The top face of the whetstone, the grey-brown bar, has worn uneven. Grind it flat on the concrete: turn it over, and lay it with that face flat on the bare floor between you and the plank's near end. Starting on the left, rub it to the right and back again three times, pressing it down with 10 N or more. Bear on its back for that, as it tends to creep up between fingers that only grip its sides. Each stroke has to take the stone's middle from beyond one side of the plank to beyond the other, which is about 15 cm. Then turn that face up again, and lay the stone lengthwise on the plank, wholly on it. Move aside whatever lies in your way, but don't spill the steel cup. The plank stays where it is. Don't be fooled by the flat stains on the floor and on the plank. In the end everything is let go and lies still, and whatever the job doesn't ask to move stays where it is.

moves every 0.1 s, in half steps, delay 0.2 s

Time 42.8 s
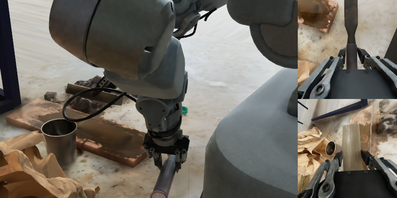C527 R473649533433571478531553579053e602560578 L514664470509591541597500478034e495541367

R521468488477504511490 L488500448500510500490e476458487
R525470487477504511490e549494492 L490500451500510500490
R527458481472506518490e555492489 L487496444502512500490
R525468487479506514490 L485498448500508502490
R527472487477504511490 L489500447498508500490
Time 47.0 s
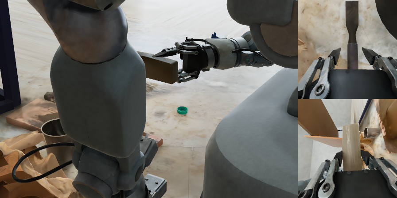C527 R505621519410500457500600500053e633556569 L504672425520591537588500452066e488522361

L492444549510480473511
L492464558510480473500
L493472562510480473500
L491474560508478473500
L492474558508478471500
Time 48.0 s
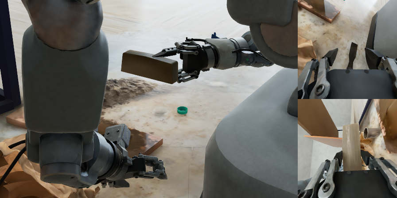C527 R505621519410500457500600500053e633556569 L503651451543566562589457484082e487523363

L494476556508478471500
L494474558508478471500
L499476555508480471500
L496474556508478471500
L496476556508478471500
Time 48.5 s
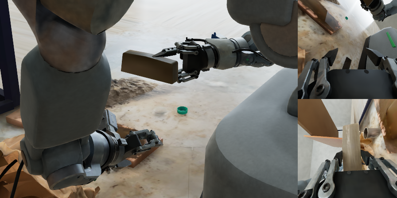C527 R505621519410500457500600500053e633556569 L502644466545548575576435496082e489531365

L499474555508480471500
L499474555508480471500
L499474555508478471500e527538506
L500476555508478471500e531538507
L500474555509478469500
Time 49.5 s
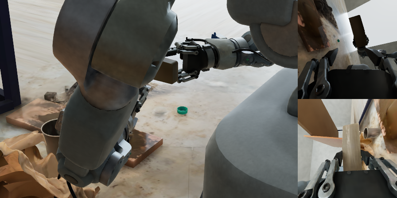C527 R505621519410500457500600500053e633556569 L499629495527514595530405505082e498548371

L506486528505490485500
L499482533504488480500
L507482536504488480500
L504488521504494491500
L505492515504494493500
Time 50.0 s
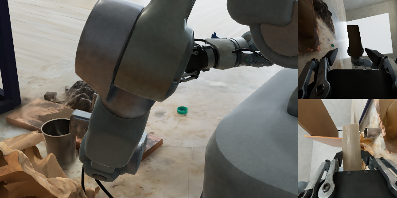C527 R505621519410500457500600500053e633556569 L499624505516505599512401503082e503553373

L501492516502492490500
L504490519502494490500
L503490517504496491500
L501492515504496493500
L501494513502494492500
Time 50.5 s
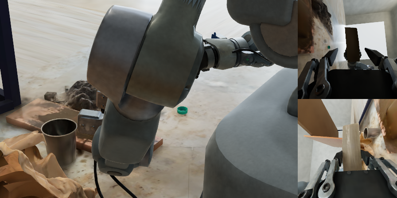C527 R505621519410500457500600500053e633556569 L499623509512502599505400502082e505555373

L501494513502494492500
L506492511501496494500
L503496507
L502498502e510504500
hold
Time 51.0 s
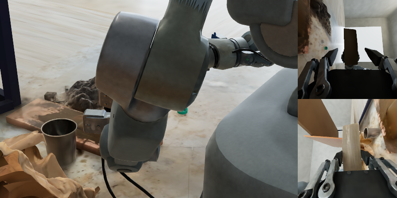C527 R505621519410500457500600500053e633556569 L499621511508501600501400501082e507556374

hold
hold
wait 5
L502500527
L504500548
L503496552
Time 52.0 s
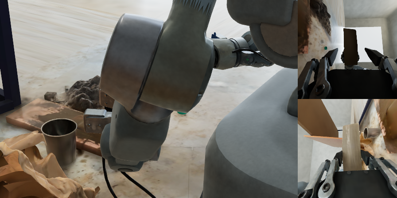C527 R505621519410500457500600500053e633556569 L499622513508501600500400501082e508558375

L500498527
L501500523
L501502525
L502498527
L500502518
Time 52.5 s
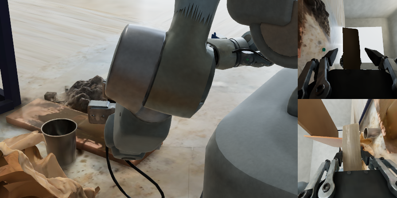C527 R505621519410500457500600500053e633556569 L500621522508501600500400501082e509562379

L501502516
L501502515
L501500515
L501502515502500498500
L499500512
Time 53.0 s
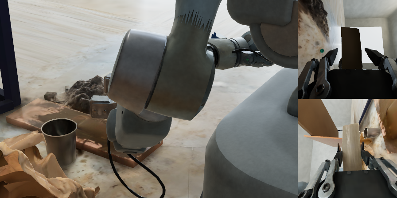C527 R505621519410500457500600500053e633556569 L500621526508501600500400501082e509564382

L501502506500500500460
L498502502500500502460
L500500500500500500460
L498500500500500500477
L498500500500500500477
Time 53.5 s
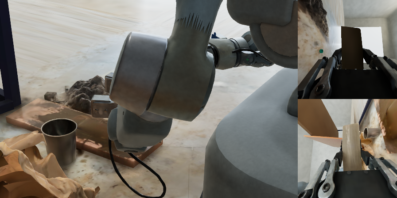C527 R505621519410500457500600500053e633556569 L501622527508500600500400500055e509565383

L498500500500500500477
hold
L500500500
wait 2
R500500500500500500530
R500500500500500500530
R500502500500500498524
R502504500500500498508 L500492502
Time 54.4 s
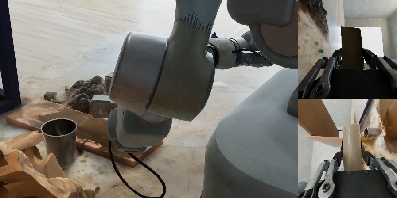C527 R505621519410499457500600500075e633556569 L501622527508501600500400501055e509565383

R502504500 L500494502
R502504500 L500494502
R502504500 L498496502
R524504511 L488500481499502504490
R546504522 L478504460499506506490
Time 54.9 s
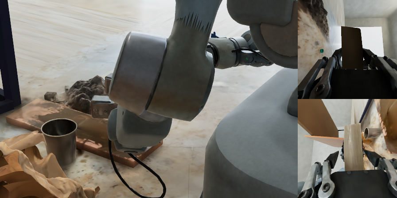C527 R505621519410500457500600500082e634555569 L501622527508500600500400500055e508564383

R555514518512492503460 L481518455496514518490
R553522509523486507460 L492528461494520529490
R535528497527484508460 L500530469493520531490
R517528487529482508465 L502530472493520531490
R504524482529480510476 L506530473493522531490
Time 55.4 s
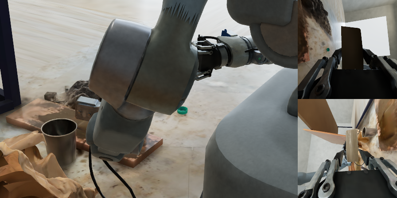C527 R516624522414503450495599513041e635552572 L499626518520506598518402502055e503560381

R497524483529480510487 L502530472493522531490
R496526481529482510500 L502530472493522531490
R496526479529482510500 L502530472493520531490
R497526477529480510500 L502530474493520531490
R496526479529480510500 L503530474491522531490
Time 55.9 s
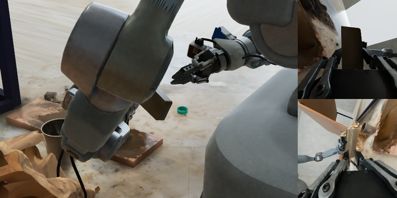C527 R517631517423510437482591536017e631553574 L501634511536520591546411501055e495556381

R494524478529482510500e486510499 L502526474493522531490
R496524479529482510500e486510499 L502526474495522532490
R492520480526482512500 L503528474493520531490
R492520478528480512500 L503528476493520531490
R495522476529480510500 L505524477493522531490
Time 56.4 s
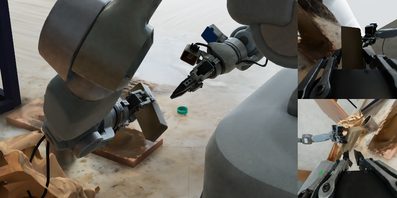C527 R517639511435523428465575556017e626554575 L503642503546539580571429494055e490551380

R495520476527482510500 L503524476493522531490
R493520474528482512500 L503524474495522532490e495488493
R496520472528480512500 L503526474495520532490e497490493
R496518472527480510500 L503526476495520532490
R493518474527480510500 L505526475493522531490
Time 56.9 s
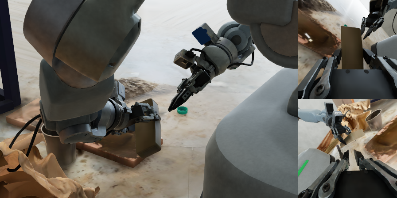C527 R516645506444536425450557565017e622555577 L504649496547555569585449483055e487548379

R496520472528480512500 L505524477494520529490
R496520472528480512500 L505524477496520530490
R498520473527480510500 L506526473495522532490
R494518472527480510500 L506526473493522531490
R496520472527480510500 L505528475493522531490
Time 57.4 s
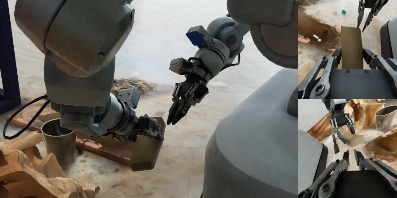C527 R516652501453551428434534567017e617556578 L506657489542572556591473467055e485545378

R496518471526480512500 L507530477496522530490
R495518474526480512500e485512493 L507538477496520528490
R497514475523482509500e488512491 L505544478495516525490
R494508480515490505500 L505534487496512518490
R497506485511492504500 L503528495498506510490
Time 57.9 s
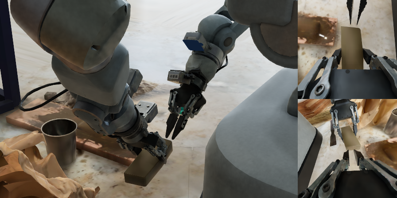C527 R515658496460564435421512560017e613558578 L507666482530584545587495451055e484545378

R499506487509492504500 L496528499499502506490
R498504489507494504500 L495528497
R498504489507494504500 L495524497501502504490
R500504492505494503500 L493520496
R498502491505496503500 L497518497
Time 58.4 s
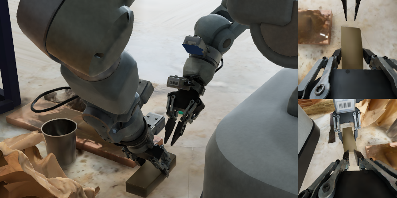C527 R515660494462569438417505556017e611559577 L508672481528586543585499447055e485548380

R497502493505496503500 L497518497
R500500490503496503500 L497518497499500504490
R500500492504496501500 L497516497
R499500494 L498510498500500502523
R497498495 L497506497500500502523
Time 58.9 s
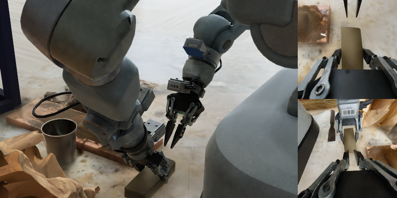C527 R515661493463571440416501553017e610560577 L508675481527586542585500447055e486549381

L497504497500500502519
L497504497500500502506
L495504497
L495506497
L497504497
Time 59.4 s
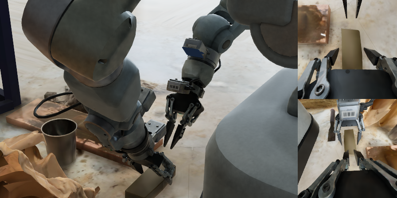C527 R514661492463571440415501553017e609560577 L508675481527586543585500447076e486550382

L498502498
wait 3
R496504491 L498486500
R490508481 L498472500
R482516470 L495464493507500495460
R479522465 L491462484512500492460
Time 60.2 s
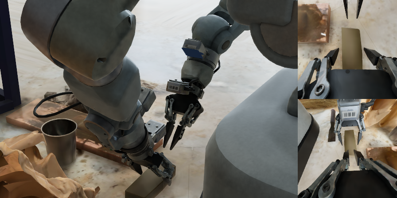C527 R513661490463571440415501552017e607561575 L507674480526587542585500447076e485548380

R478524460 L481482465515498489460
R479524463 L482494461521500486471
R490516479 L483506466509500494482
R492516482 L481510465505498495492
R488520481 L488500481514498491500
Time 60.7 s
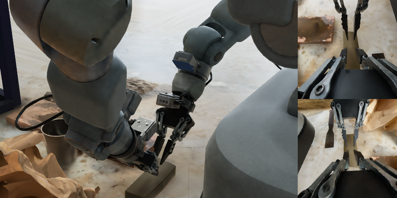C527 R508665481463571440415500552017e601567569 L504669474534577554585501447019e485542375

R487516475500502502500 L482508468512498492500
R494512489 L489508475505500497500
R500514492 L494510489
R497516493 L498508498
R497516493 L498508500500500498500
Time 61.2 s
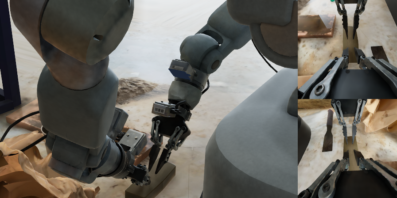C527 R505668477462570440415500553017e599570566 L502669470536572559585501447018e485542375

R499516494 L500508498
R497514493 L498508500
R497514493 L498508500
R497512495 L498510500500498498500
R500508498 L497510497
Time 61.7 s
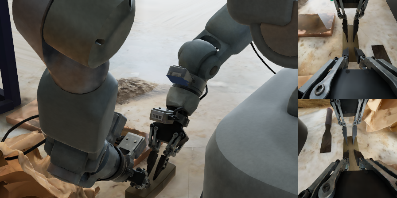C527 R504671475462570440415500553017e597571564 L502671471537571560585501447018e486543375

R503508503 L497510495
R505508505 L497510493
R505508505 L497508493
R503508505 L497508493
R503508505 L497510493
R505508505 L497510493
R505508505 L497508493
R505502503 L494494489
R503500503 L491476484
R512506509 L494478489
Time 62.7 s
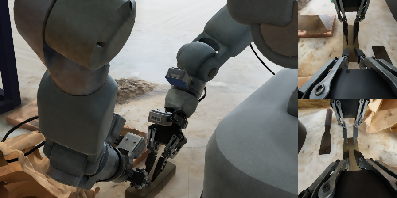C527 R503671474462570439415499553017e597571564 L501671470538570560585500447018e486543375

R519514514 L502490502
R524520521 L510498510
R529526529 L511500515
R532524540 L519498527
R537524547505500495500 L522498533
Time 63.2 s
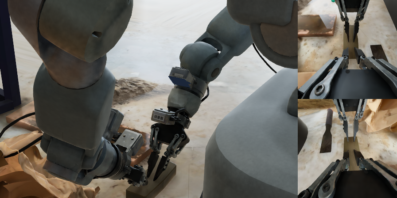C527 R505671475461568438415499553017e599571565 L501668470537571560585500447018e485541374

R540526552506500493500 L525496538
R540524553506502493500 L523498538
R539524557506502493500 L523498538
R538522559505502495500 L523498538
R539522557505502495500 L523496538
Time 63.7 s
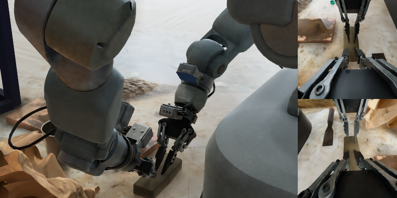C527 R510671483461568438415499552017e603568569 L506668478537571560585500448018e486545376

R539522557506502493500 L523496538
R541522556506502493500 L523498538
R539522555507500495500 L523498536
R540522553505500495500 L523498536
R540522553505502495500e529486508 L523496538
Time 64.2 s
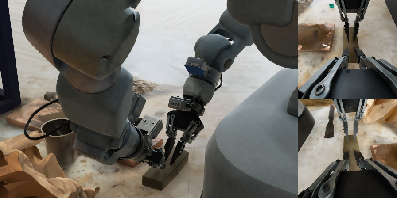C527 R515671492461568438415499553017e607564573 L511668486537571560585500448018e487549380

R537522555506502493500e529486506 L523496538
R538520553506502493500 L521496537
R539520555505502495500 L523498536
R541520556505502495500 L523498538e516524514
R540520553505502495500 L523498538e516524514
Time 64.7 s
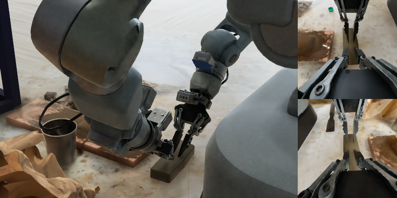C527 R521671501461568438415499553017e612560576 L517668495537571560585500448018e488553383

R538520551505502495500 L523496536
R544524561506500493500e522482511 L523498534
R542522560505500495500 L521498535
R536520553505502495500 L521498537
R547524567505502495500e522478511 L519498537
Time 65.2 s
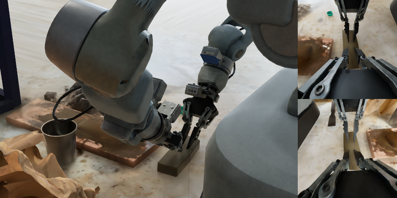C527 R525671508461569438415499552017e616556578 L522668504537571560585500447018e491558387

R543522566505502495500 L520496533
R538522553505502495500 L518492528
R538522551506502493500 L515490526
R535522546506502493500 L513492525
R532522542506502493500 L512494521
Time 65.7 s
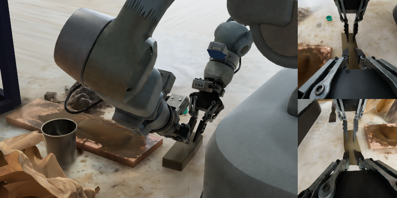C527 R531671517461568438415499552017e619553580 L527667511537571560585500448018e492562392

R527522534506502493500 L509498514
R528524533506502493500 L508500512
R528524533505502495500 L508502512
R529524535506502493500 L507502514
R529524535506502493500 L507500514
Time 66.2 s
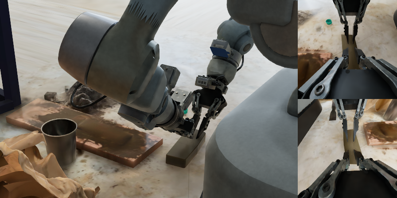C527 R532671520461568438415498552017e620552581 L529667515537571560585500447018e493564394

R531524535506502493500 L507500514
R529524535506502493500 L506502511
R526524530506502493500 L505502507
R525524526506502493500 L501504504
R525524526506502493500 L501504504
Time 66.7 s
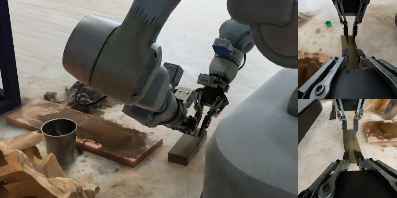C527 R533671522460567438415498552017e621551582 L531667518537571560585500447018e494566396

R525524526506502491500 L503506505
R500500500500500500500 L500500500
L500500500
R503500503
R503502503
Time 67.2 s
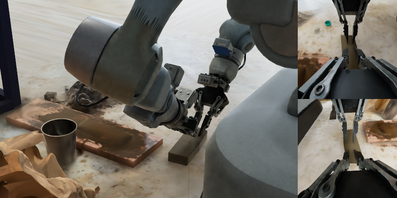C527 R534671523460567437415498552016e621550582 L531668518537571560585500447018e494566397

R503502503
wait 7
R511490517503502495500 L505502513
R520480531508502490500 L510508529
R511482523506502493500 L508514522
R491484502 L501522504
R493492494 L495526485
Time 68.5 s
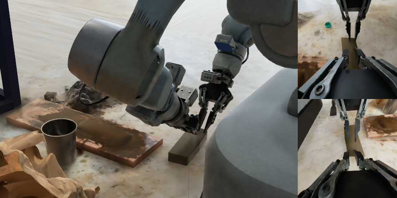C527 R537669527463572441415501553016e623548583 L533669522538570560585500447018e495568399

R494494499 L496524479
R491496494 L494522472
R488496489 L490526461
R484496480 L483528453
R479494475 L480528451493500503500
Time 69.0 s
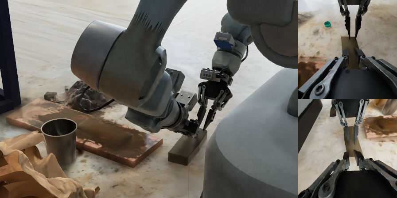C527 R537669526463572441415501553016e623547584 L532671521538568562585501447018e495568399

R478496471 L477528446493500505500
R480496471 L475526444491500504500
R482496470 L474526441491500502500
R482496470 L474526441491498502500
R480496469 L474526441491498502500
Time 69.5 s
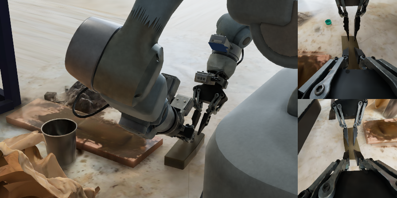C527 R532669520463572441416501554016e621550582 L528671515539568563585501447018e494565396

R482498472 L475526444491500504500
R482498472 L476526442491500504500
R482498472 L476526442491500502500
R480496471 L476526442491500502500
R480496471 L476526442491498502500
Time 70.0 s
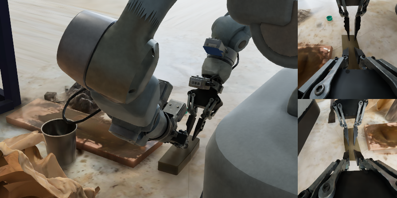C527 R528669512463572441416501554016e618554580 L524671508538568563585501447018e492562391

R480496471e495518485 L476526442491498502500
R482498470e496518483 L476526442491500502500
R482496470 L476526442491500504500
R482496472 L475526444491500504500
R480496471 L475528444491498502500
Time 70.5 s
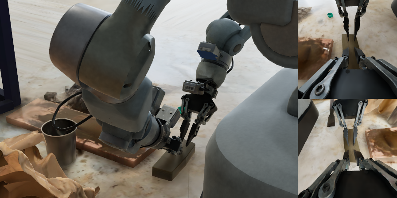C527 R524669506463572441415501553016e616557577 L520671502538568563585501447018e491559388

R482498472 L476528442491498502500e507488479
R482498472 L476528440491500504500
R482498472 L476528440491500504500
R482498472 L476528440491500502500
R481498473 L476530440489500502500
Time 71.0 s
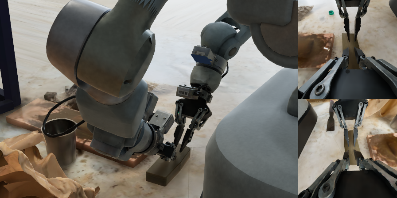C527 R520669500463571440415501553016e614561575 L516671496538567563585502447018e491556384

R481498473 L474530439489498504500
R481498473 L475530437489498504500
R483500474 L473530435489498504500
R483500474 L473530435489500502500
R483500476 L473528433489500502500
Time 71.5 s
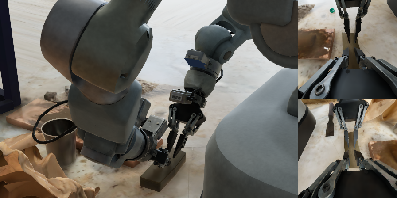C527 R515668493463571440415501553016e610564572 L513671490538567564585502447018e490553382

R483500476 L473528433489500504500
R481502475 L473530435489498504500
R481502473 L475528435489498502500
R483500474e492516478 L474526431489500504500
R483500476e492516478 L474528431489500504500
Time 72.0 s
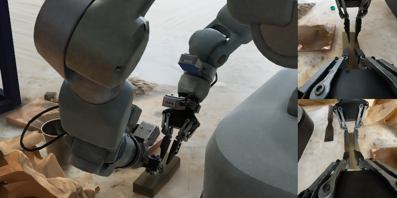C527 R511668486463571440415501553016e607567568 L508671484538567564585502447018e489550379

R485496476 L477528436489500502500
R486494481 L477526436489500502500
R490496488 L482526443489498504500
R490496488 L483526445489498504500
R490496488 L483524445489500502500
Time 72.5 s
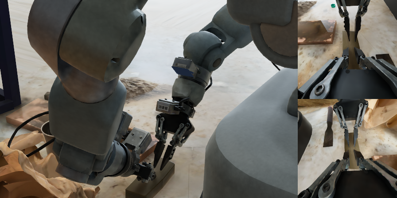C527 R508668481463571440415501553016e605570565 L504671477538567564585502447018e489548377

R489496485 L482526443489500502500
R492500490 L485528448489500502500
R492500490 L486526450489500502500
R493502492 L487532448487500503500e508498491
R492498490 L486528452489500502500
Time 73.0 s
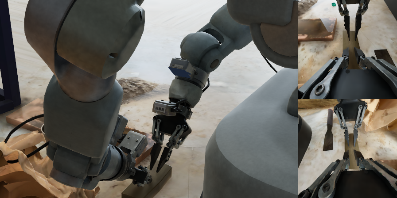C527 R506668478463571440415501553016e603571563 L503671474538567563585502447018e488546376

R492500490 L488528452491498502500
R492500490 L487528454489498502500
R495500495 L489528455489498504500
L491528457489500504500
L493528458489500504500
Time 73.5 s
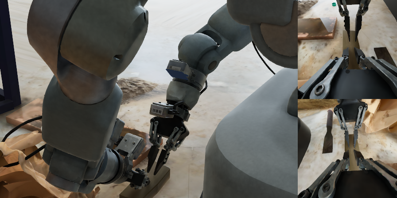C527 R505667476463571440415501553016e602572562 L501671473538567564585502447018e489546375

L492526459487500503500
L500500500500500500500
hold
L499504496
L499504496
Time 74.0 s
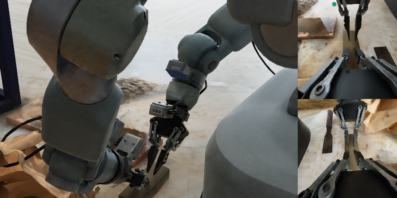C527 R505667476463571440415501553016e602572562 L501671472538567564585502447018e489546375

L499504496
L499504496
L499504496
L499504496
L499504496
L499504496
L499504496
L499502496
R500498500 L499496496
R500496500 L499488496496500501500
R489498485 L491484484494500501500
R481500473 L488484479
R483500476 L488490479498500502500
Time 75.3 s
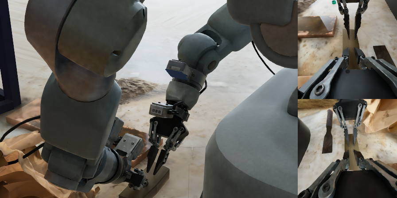C527 R503667474463571441415501553016e601573561 L500669470538569562585501447018e489544374

R489506485 L490496481
R490506488 L493498486498500500500
R491504486 L491500486
R492504488 L491500486
R492504490500498502500 L490498488498500502500
